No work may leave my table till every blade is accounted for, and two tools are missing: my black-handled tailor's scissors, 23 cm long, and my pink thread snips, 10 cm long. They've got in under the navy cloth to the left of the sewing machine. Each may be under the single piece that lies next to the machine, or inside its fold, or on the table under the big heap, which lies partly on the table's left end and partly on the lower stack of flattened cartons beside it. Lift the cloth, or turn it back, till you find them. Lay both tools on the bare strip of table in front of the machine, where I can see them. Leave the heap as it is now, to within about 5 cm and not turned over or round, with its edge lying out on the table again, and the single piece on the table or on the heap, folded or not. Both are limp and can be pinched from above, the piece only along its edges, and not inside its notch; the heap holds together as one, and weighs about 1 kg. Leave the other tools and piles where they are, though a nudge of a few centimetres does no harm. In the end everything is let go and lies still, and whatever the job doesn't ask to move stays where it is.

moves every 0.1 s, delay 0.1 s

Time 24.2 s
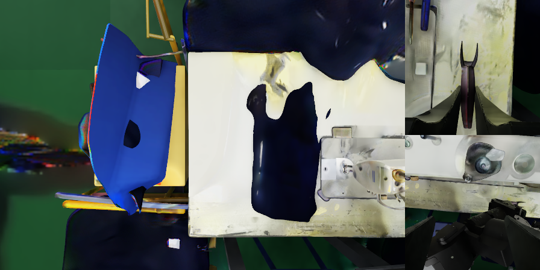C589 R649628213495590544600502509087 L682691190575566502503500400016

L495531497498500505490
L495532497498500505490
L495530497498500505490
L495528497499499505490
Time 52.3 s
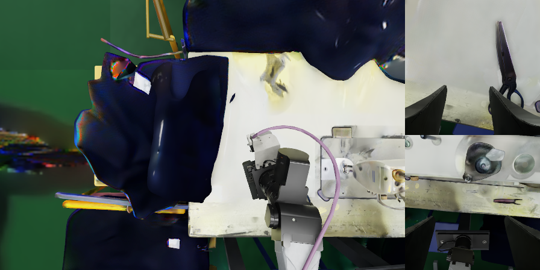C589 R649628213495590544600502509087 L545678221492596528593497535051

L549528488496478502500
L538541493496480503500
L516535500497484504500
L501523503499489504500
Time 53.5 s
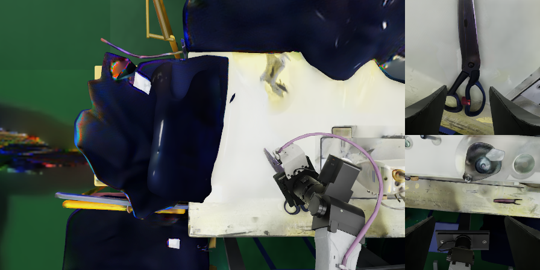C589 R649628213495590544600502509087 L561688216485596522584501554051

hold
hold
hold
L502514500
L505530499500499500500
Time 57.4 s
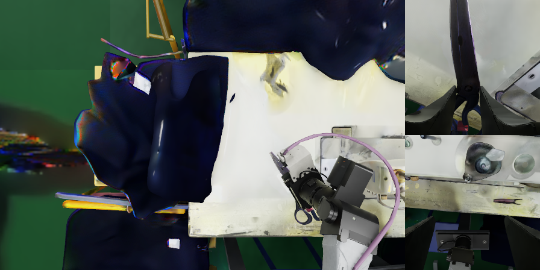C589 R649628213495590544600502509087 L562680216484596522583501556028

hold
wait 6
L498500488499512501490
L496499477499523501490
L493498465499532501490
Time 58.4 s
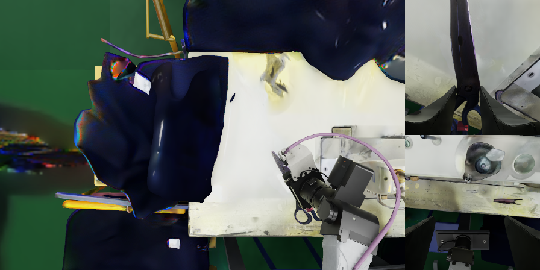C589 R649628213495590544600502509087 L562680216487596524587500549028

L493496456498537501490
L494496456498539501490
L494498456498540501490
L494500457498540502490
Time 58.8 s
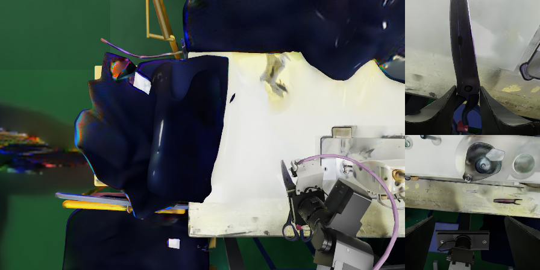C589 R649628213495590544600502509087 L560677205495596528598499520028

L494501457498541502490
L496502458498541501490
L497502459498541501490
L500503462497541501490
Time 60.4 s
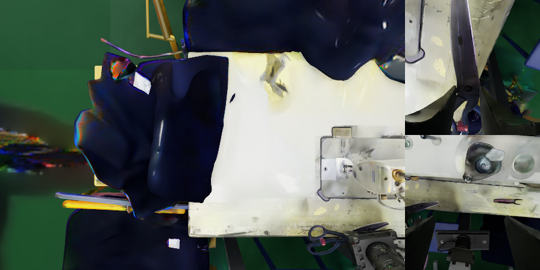C589 R649628213495590544600502509087 L605681182525597506519501402028

L564516500498519500490
L557517500498511501490
L553518500497506501490
L538525500497503501490
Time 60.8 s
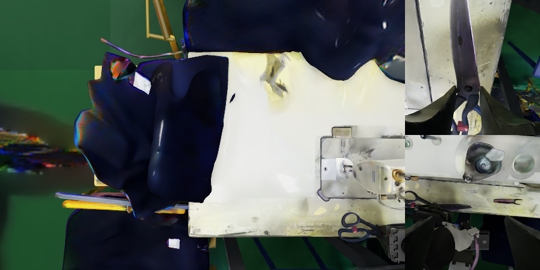C589 R649628213495590544600502509087 L626685185526596502504501400028

L525531501497501501490
L511531499497500502490
L506528498
L502521496
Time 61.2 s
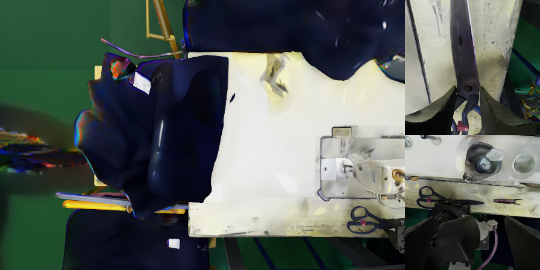C589 R649628213495590544600502509087 L632692187526597501502501400028

L500519495
L496520493497499502490
L494522491496499503490
L491521490496499505490
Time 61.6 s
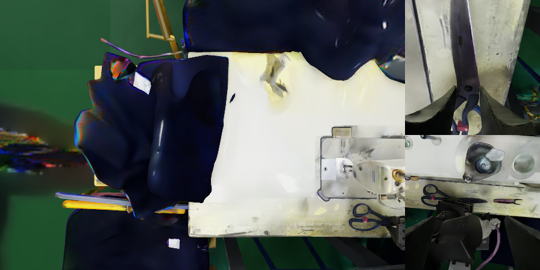C589 R649628213495590544600502509087 L634693188529596503502503400028

L492518490496499505490
L493516491496499504490
L493516491496499504490
L493515491496499504514
L493514491496499504507
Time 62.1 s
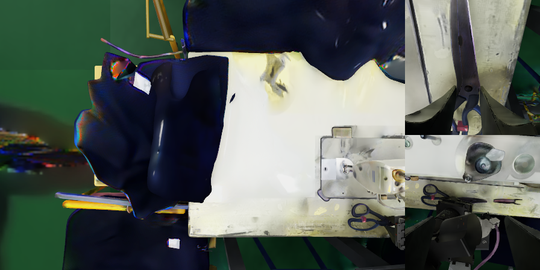C589 R649628213495590544600502509087 L634694188529596503502502400028

L493513491496499504522
L493513491496499504514
L493499491496499504510
L493485491496499504500
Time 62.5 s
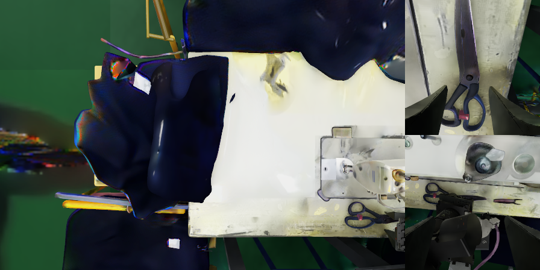C589 R649628213495590544600502509087 L633693187527596502502502400050

L497485493497499502500
L502492496
L498501494
L497503493497499502500
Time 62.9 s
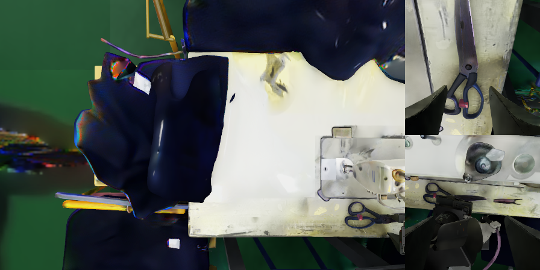C589 R649628213495590544600502509087 L633689187527596502502501400050

L497503493497499501500
L498503494
L498504494
L498504494
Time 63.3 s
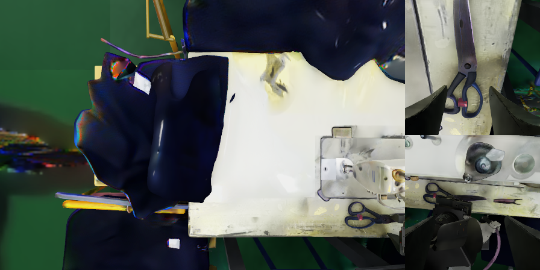C589 R649628213495590544600502509087 L633689187526596501503501400050

L498504495
L498504496
L497504497
L497503498
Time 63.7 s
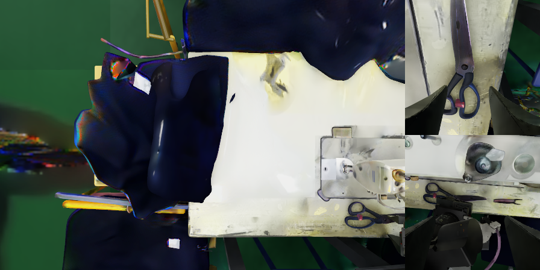C589 R649628213495590544600502509087 L633689186526596500503499400050

L498502499
hold
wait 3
L494479500
L488459500501499499500
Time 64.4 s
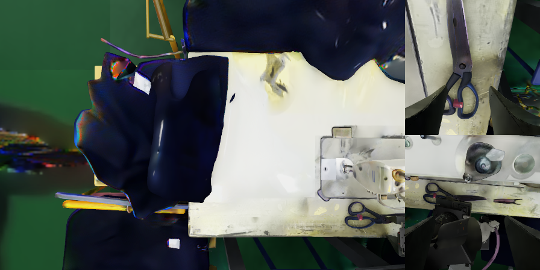C589 R649628213495590544600502509087 L632690185525597499503498400050

L469455501502497496509
L457456506505494490509
L439467505504492490512
L431480506502491493507
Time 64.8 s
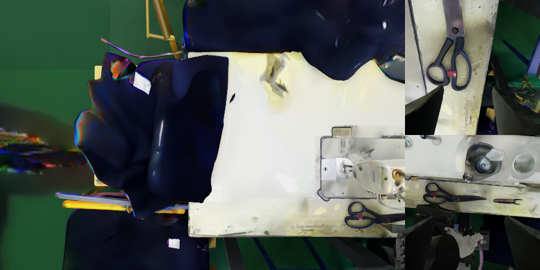C589 R649628213495590544600502509087 L618678182529596502508499400062

L430488504501491495511
L432489502501492495508
L433488501501493494512
L434486502502494493508
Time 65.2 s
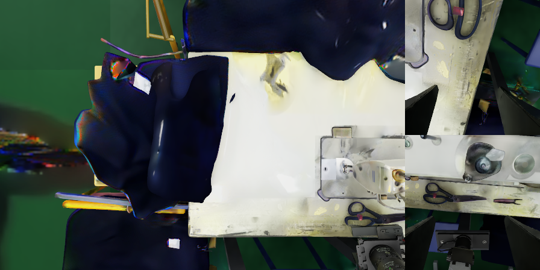C589 R649628213495590544600502509087 L596674181532595505519499402074

L435487502502495493511
L434488500502496494507
L458494500501499496500
L483498501501502498500
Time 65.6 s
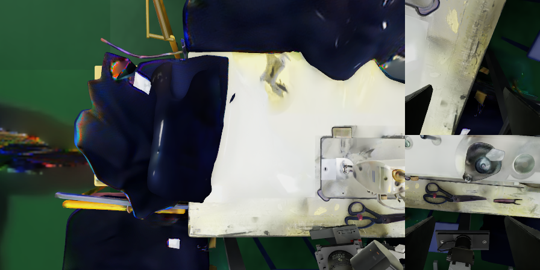C589 R649628213495590544600502509087 L573670181538592511530499405086

L498502501499504499500
L499503500499503500500
L499503500
L498503501
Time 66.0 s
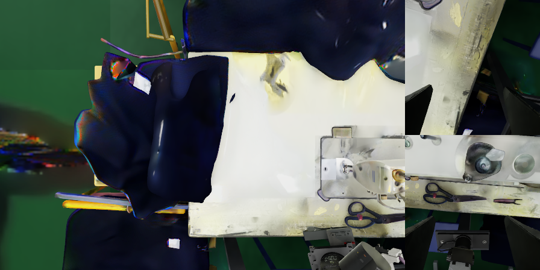C589 R649628213495590544600502509087 L571669181540591511528500404086

L498503501
L498503501
L499503500
L499502500
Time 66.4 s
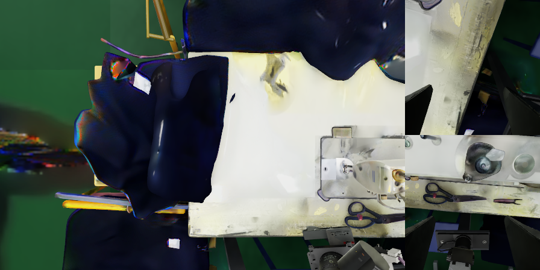C589 R649628213495590544600502509087 L571669181540591511527499404086

hold
hold
hold
hold
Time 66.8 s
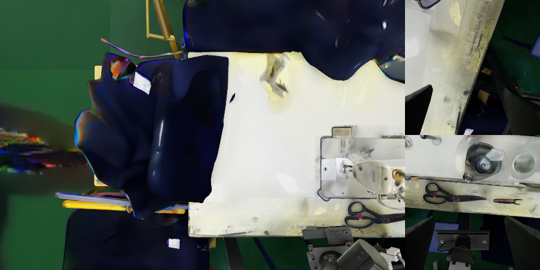C589 R649628213495590544600502509087 L571669181540591510527499404086

hold
hold
hold
hold
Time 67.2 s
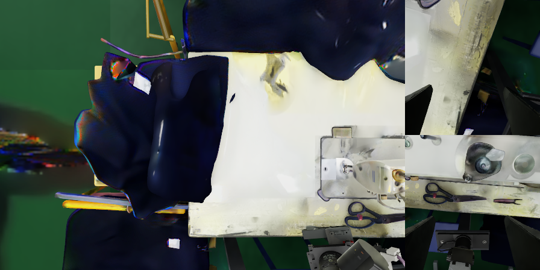C589 R649628213495590544600502509087 L571669181540591510527499404086

hold
hold
hold
hold
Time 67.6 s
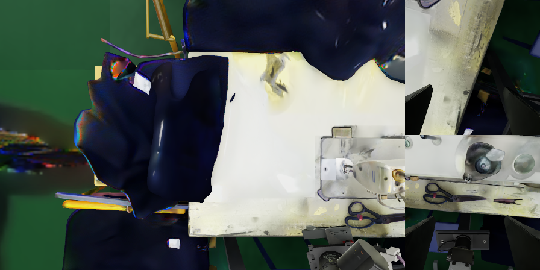C589 R649628213495590544600502509087 L571669181540591510527499404086

hold
hold
hold
hold
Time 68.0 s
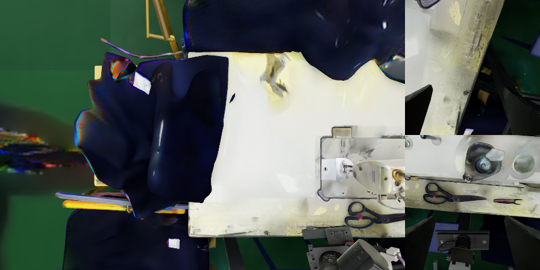C589 R649628213495590544600502509087 L571669181540591510527499404086

done
